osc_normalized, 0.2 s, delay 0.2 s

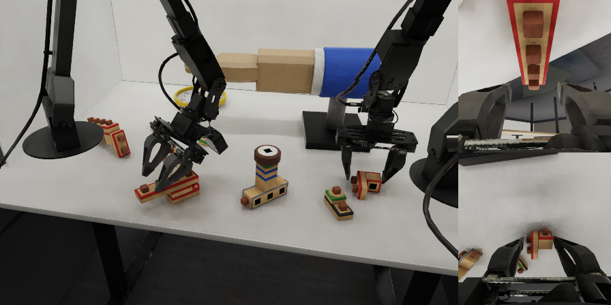R 237 -229 35, 2 0 -100, 0 -100 0, 66. L 85 185 76, -46 44 -77, -69 -72 0, 51. Camera -451 -73 476, 84 17 -52, 20 -98 0

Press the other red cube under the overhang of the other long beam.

[-0.005, 0.003, -0.012, 0.000, 0.000, 0.000, -0.98, -0.015, 0.011, -0.021, 0.000, 0.000, 0.000, -0.55]
